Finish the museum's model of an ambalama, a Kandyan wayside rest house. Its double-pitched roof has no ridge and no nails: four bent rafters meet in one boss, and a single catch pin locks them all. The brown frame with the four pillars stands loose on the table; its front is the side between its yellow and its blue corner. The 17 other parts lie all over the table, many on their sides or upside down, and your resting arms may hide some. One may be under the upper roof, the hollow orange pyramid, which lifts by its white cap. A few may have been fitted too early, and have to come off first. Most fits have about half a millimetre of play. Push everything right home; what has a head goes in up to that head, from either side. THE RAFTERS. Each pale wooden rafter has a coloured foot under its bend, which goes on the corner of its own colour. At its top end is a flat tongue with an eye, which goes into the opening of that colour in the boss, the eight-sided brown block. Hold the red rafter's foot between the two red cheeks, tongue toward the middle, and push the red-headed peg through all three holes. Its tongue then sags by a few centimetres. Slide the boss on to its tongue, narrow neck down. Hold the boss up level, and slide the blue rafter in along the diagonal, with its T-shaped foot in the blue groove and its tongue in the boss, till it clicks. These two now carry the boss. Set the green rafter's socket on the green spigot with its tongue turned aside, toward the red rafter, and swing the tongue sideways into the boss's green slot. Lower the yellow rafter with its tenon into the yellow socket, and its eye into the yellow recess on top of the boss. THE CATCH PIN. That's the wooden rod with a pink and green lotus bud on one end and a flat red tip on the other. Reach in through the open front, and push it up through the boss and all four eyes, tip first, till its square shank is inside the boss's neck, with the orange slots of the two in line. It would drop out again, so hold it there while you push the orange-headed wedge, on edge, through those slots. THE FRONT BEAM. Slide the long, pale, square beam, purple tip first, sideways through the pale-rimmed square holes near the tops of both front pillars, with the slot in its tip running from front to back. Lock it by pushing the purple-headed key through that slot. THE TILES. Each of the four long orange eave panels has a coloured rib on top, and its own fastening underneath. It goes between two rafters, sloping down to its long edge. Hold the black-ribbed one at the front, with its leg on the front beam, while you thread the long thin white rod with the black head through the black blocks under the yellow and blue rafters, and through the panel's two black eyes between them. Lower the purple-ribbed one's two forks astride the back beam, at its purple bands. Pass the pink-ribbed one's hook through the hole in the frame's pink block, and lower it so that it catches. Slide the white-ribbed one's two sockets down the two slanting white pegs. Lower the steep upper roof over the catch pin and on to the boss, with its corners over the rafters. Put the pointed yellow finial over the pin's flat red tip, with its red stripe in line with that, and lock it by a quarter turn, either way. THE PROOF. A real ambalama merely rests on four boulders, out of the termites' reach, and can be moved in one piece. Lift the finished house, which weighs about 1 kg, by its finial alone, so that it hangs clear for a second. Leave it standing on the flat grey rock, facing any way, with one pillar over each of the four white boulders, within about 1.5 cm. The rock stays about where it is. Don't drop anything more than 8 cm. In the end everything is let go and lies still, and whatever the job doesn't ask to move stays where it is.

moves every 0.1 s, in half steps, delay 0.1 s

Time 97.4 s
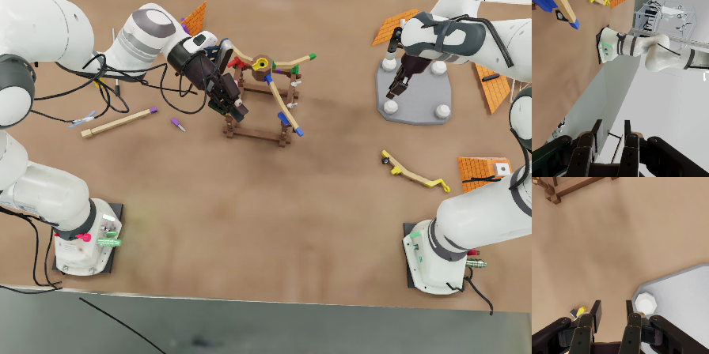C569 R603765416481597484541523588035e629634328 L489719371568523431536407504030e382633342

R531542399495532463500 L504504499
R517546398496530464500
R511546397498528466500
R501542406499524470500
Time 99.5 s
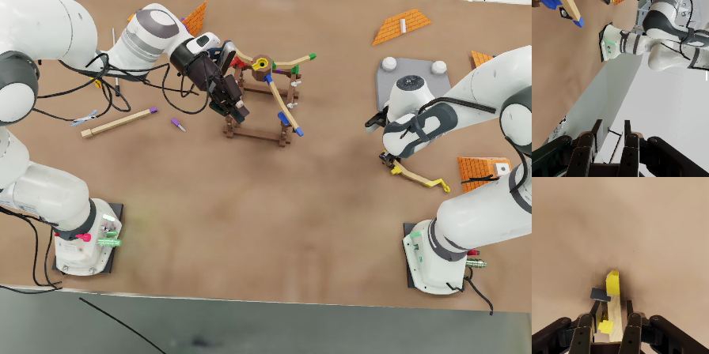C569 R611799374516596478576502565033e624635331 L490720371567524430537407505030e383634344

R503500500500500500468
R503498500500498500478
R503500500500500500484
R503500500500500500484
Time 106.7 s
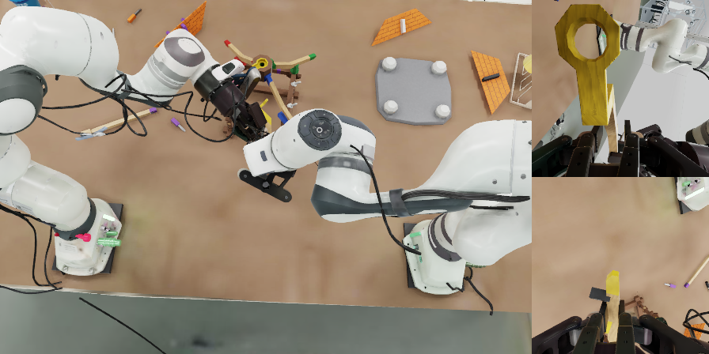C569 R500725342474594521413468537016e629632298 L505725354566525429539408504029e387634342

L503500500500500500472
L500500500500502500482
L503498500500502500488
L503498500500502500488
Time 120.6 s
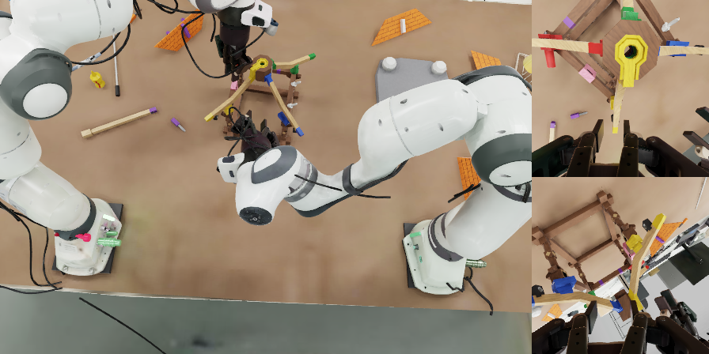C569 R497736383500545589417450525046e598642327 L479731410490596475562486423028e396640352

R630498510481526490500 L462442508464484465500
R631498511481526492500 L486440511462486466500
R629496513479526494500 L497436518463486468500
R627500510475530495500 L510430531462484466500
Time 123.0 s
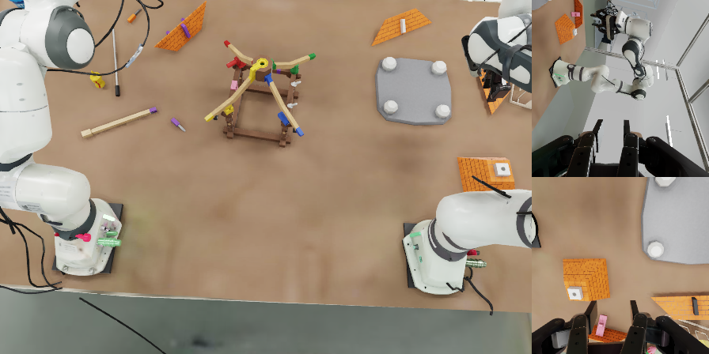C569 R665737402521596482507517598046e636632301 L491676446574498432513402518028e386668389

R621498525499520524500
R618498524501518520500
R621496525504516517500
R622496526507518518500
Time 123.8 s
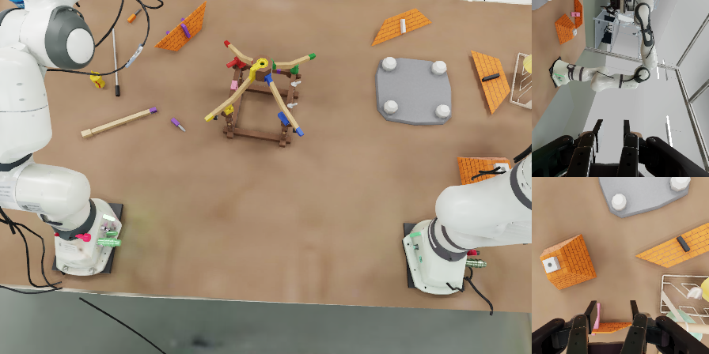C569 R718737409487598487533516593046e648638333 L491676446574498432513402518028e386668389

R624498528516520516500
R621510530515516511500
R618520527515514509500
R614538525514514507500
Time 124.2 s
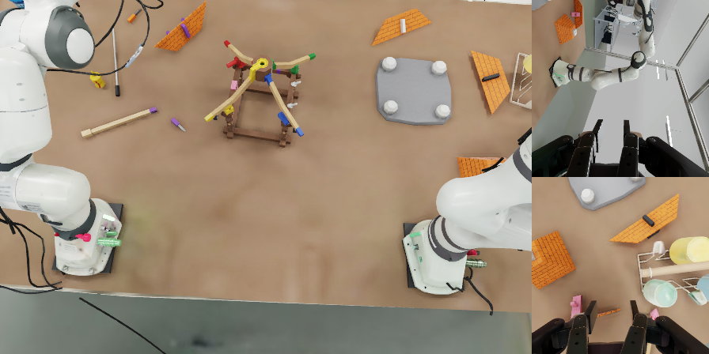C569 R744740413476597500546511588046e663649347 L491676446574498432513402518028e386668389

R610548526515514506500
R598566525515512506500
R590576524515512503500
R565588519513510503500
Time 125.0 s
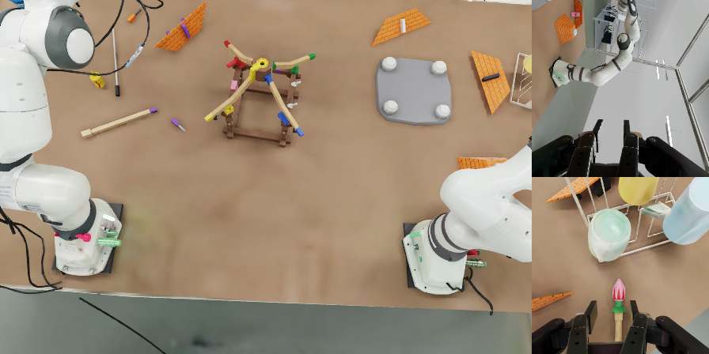C569 R775773418473594518559502581046e688678355 L491676446574498432513402518028e386668389

R504536507
R504510505
R504498505
R502492506
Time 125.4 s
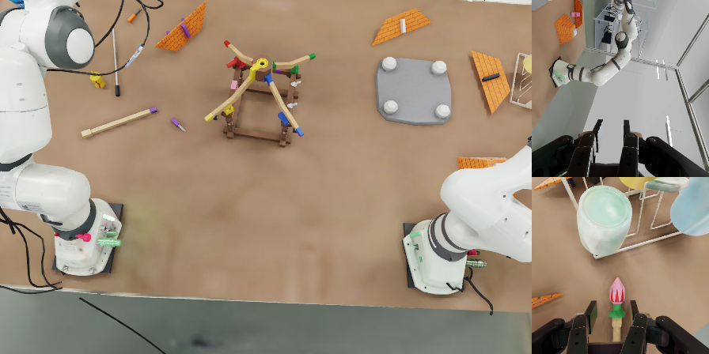C569 R775783419473594518559502581046e690681356 L491676446574498432513402518028e386668389

R502494506
R502494506
R502494506
R502494506
R502494506
R503496503
hold
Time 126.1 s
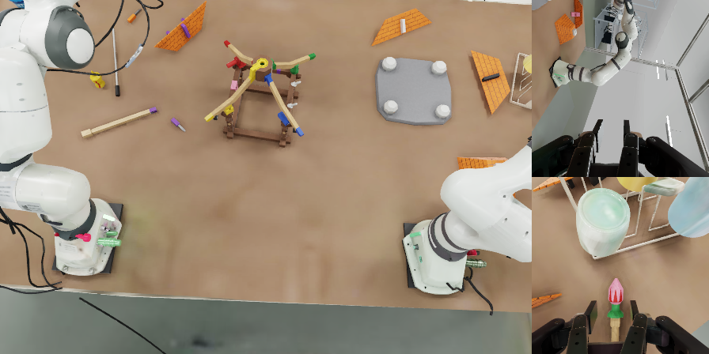C569 R775782419473594519559501581046e690682356 L491676446574498432513402518028e386668389

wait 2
R494528505500502503500
R488556510499506506500
R490554510500506503500
R493540511
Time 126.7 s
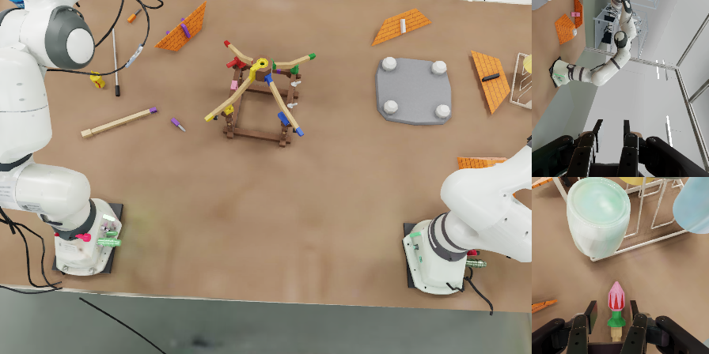C569 R773789420471594519561502579046e690684357 L491676446574498432513402518028e386668389

R488528510
R488532507
R494528505
R498508504501502502460
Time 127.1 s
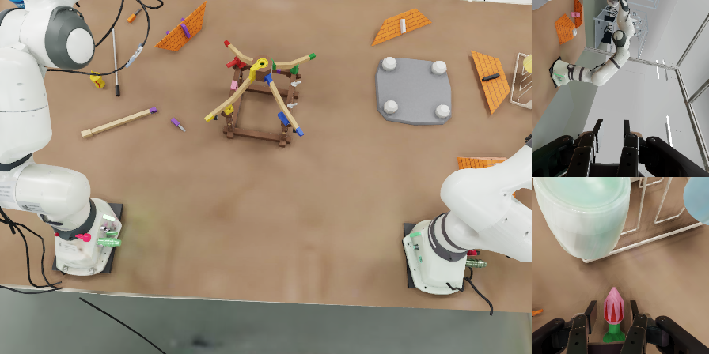C569 R771796422472594519561502579046e690687359 L491676446574498432513402518028e386668389

R500500503501500502460
R500500500500500500460
R500500500500500500468
R500500500498500501474
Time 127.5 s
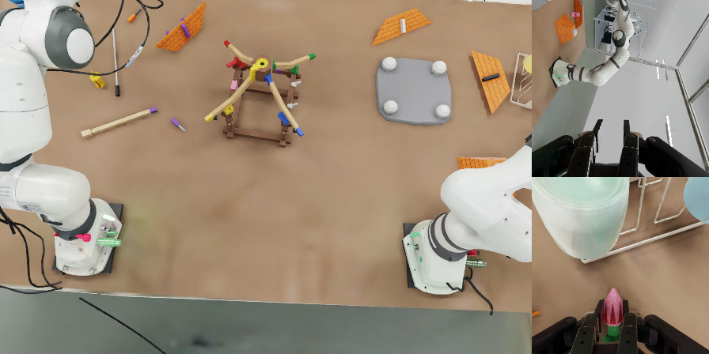C569 R771797422471594520562502579025e691687359 L491676446574498432513402518028e386668389

R500500500498500501474
R500500500500500500474
hold
hold
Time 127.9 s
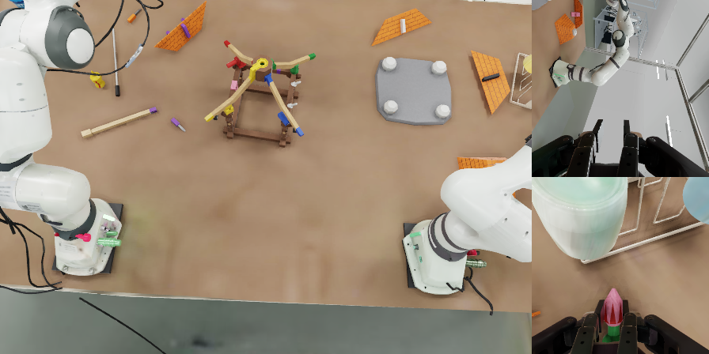C569 R771797422471594520562502579025e691688359 L491676446574498432513402518028e386668389

hold
hold
R499490498
R499480498
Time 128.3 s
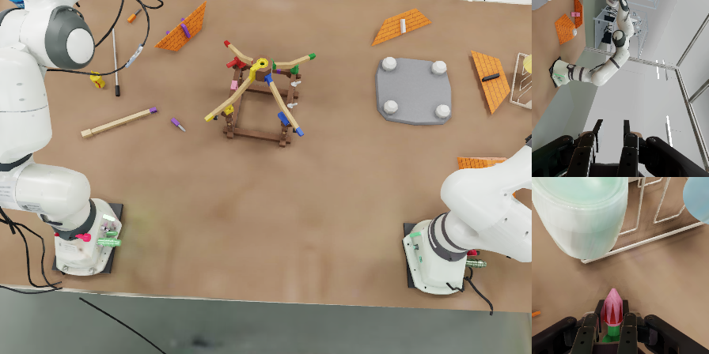C569 R771797422471594520562502579025e691687358 L491676446574498432513402518028e386668389

R500460500
R499450498
R500440497
R499436496
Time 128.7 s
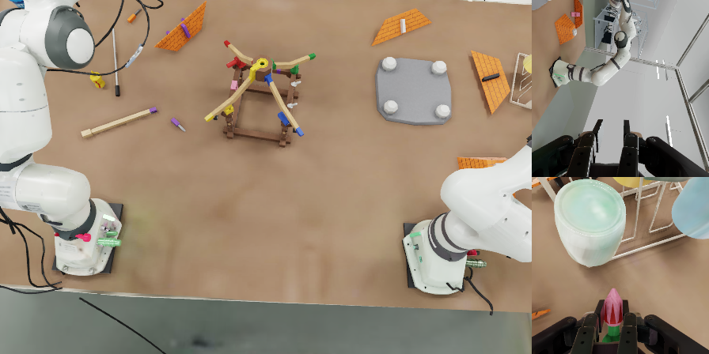C569 R771788422471594521562502579025e690683357 L491676446574498432513402518028e386668389

R497462497
R497490497
R500510497
R503504500
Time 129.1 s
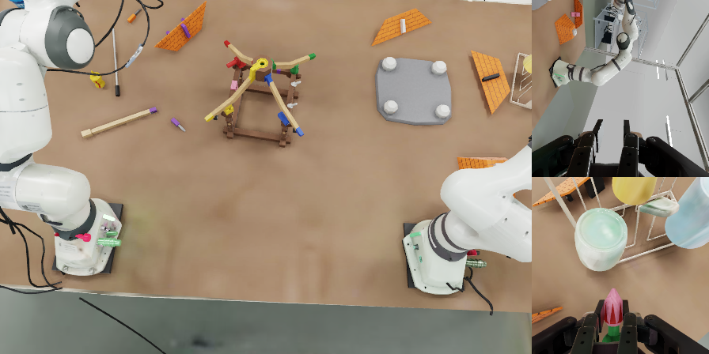C569 R771782422471594520562502579025e688679356 L491676446574498432513402518028e386668389

R501496502
hold
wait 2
R503480495497502500490 L506498495
R506458492 L512498490
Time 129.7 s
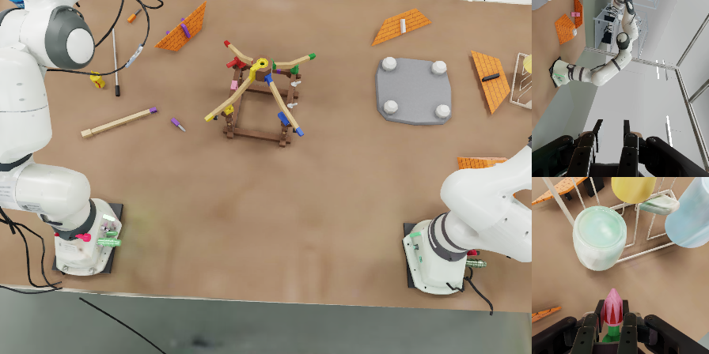C569 R771782422471594520562502579025e689680356 L491676446574498432513402518028e386668389

R512418480500508497490 L523500481
R515394467500514497490 L528500477
R518386446501520494490 L522500482
R520394439499524493490 L512500490
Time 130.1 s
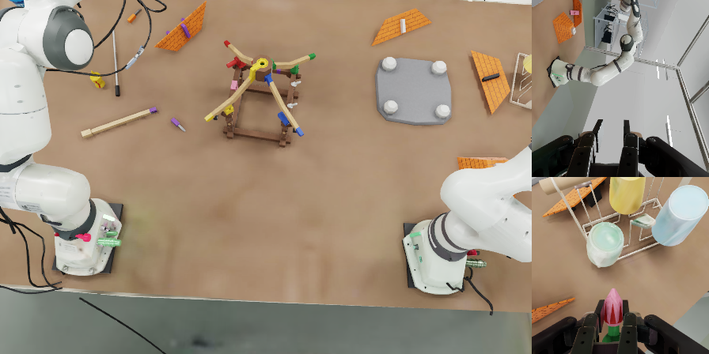C569 R775763417475594522568501573025e685670352 L495676442574498432513402518028e387666387

R512410446500522490490 L503502497
R502414455500518490490
R480434491501508494490
R463452518502500496490
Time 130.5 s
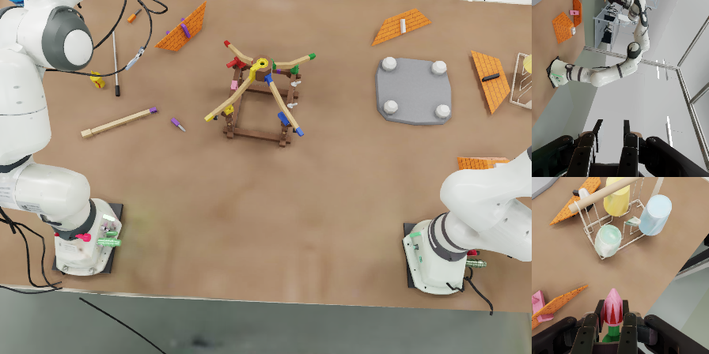C569 R777743407485595526578496563025e677656345 L496676442574498432513402518028e387665387

R443482560504490499490
R429494584508482501490
R421498593510478502490
R422498590510478502490
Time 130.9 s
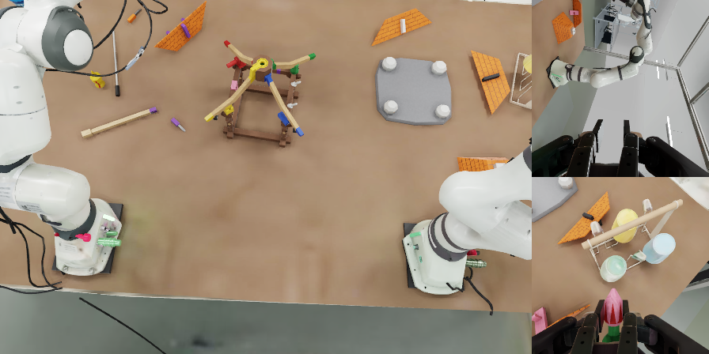C569 R763738420482594528571493570025e671652345 L496676442574498432513402518028e387665386

R415494588511478504490
R411492586511478504490
R408492581511478504490
R405490580510478502490
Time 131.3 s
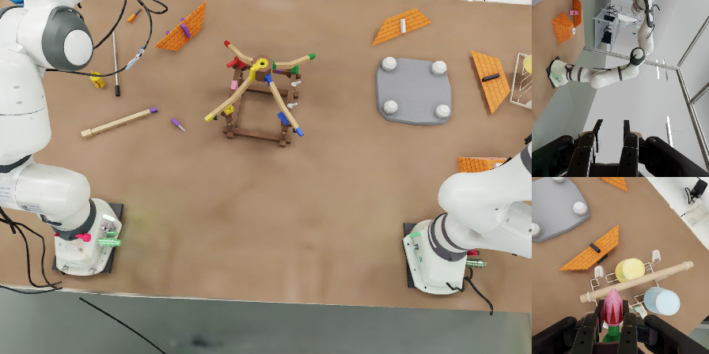C569 R744737439474591531558489581025e667651348 L496676442574498432513402518028e387665386

R404488576510478502490
R402486573511478504490
R398484565511478504490
R396484562511478504490
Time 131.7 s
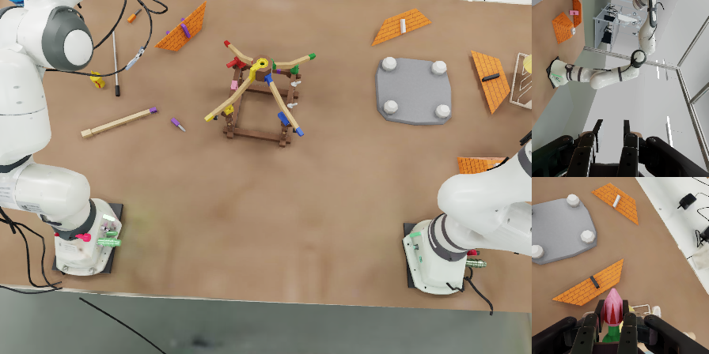C569 R723734455466588532544484589025e662650350 L496676442574498432513402518028e387665386

R391482559511478504490
R391482556511478504490
R390480549511480504490
R389478547511480504490
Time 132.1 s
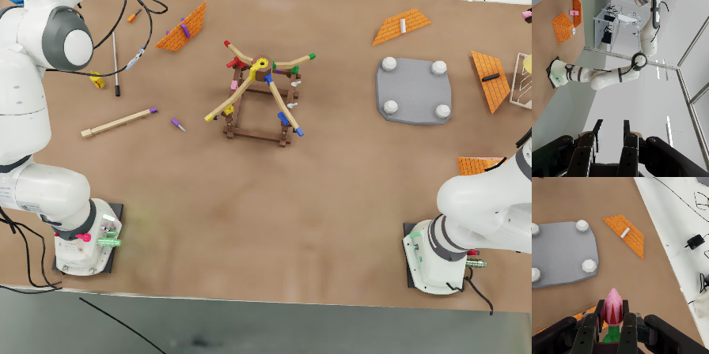C569 R699730468458585532528479593025e657648350 L496676442574498432513402518028e387665386

R387476541511478504490
R387476539511478504490
R383476531511478504490
R382474527510478502490
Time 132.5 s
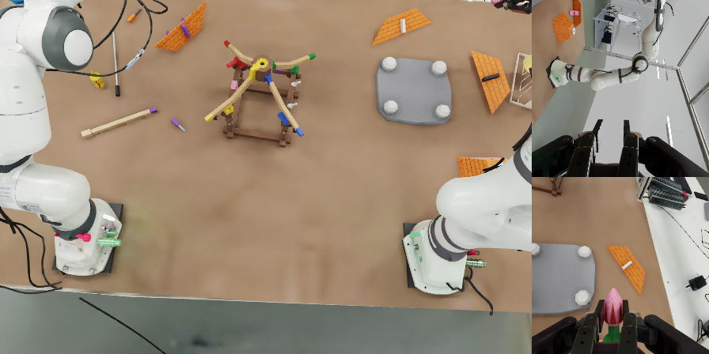C569 R674725476450581531513472595025e652647351 L496676442574498432513402518028e387665386

R381472522508480504490
R383472521509480505490
R382472514511478507490
R383470508511478504490
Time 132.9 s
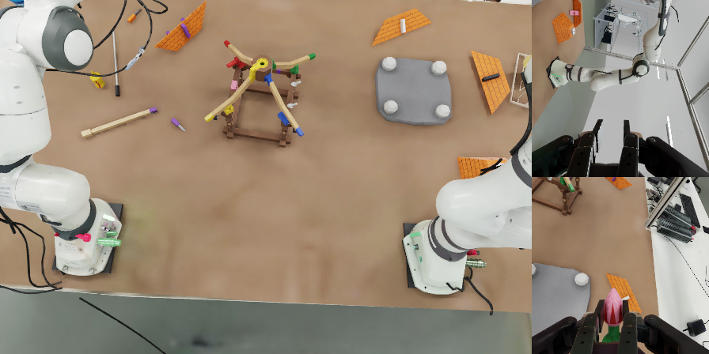C569 R651720481444578527499467594026e647645350 L496676442574498432513402518028e387665386

R380468503511480504490
R381468500509480505490
R381470494509480505490
R383468493509478505490
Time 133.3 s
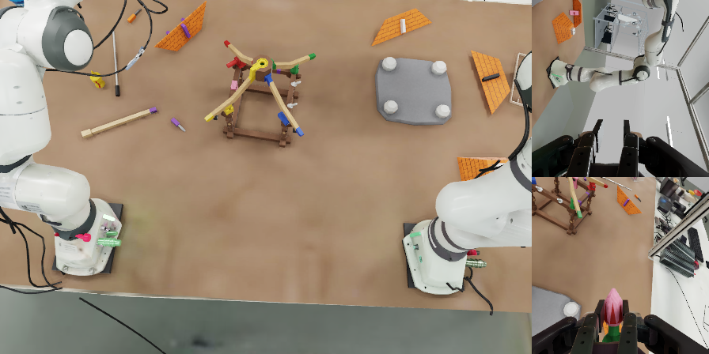C569 R621713481436574522483459590026e642643349 L496676442574498432513402518028e387665386

R381464484509478505490
R383466480509480505490
R386466475509480505490
R386466472509480505490
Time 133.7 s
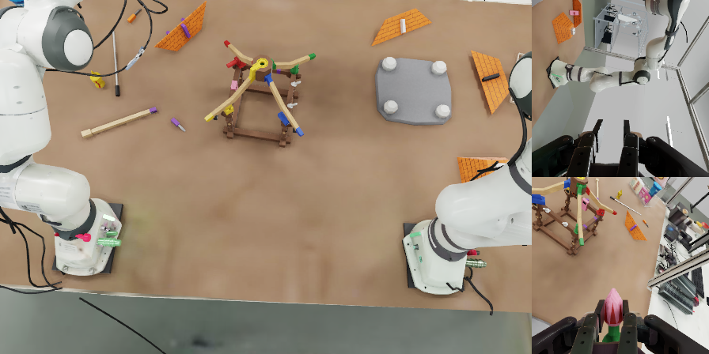C569 R598706478431571517472453584026e637642347 L496676442574498432513402518028e387665386

R387464466509478505490
R389466462511478507490
R391464455511480507490
R394464453509480505490
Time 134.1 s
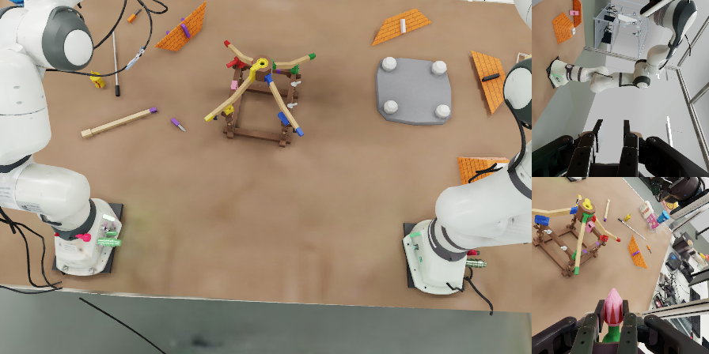C569 R570698469426567509459445573025e632640344 L496676442574498432513402518028e387665386

R396464449509480505490
R396464446508480506490
R399466440508480506490
R401464436509478505490
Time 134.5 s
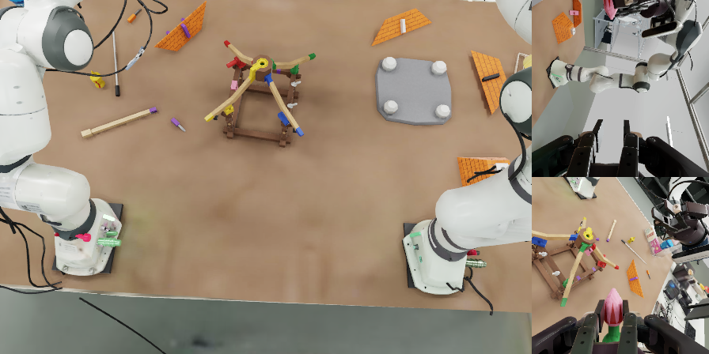C569 R547690457423563501450439561025e628638340 L496676442574498432513402518028e387665387

R404464431509478505490
R408464428508480506490
R411466423508480506490
R413466419509480508490
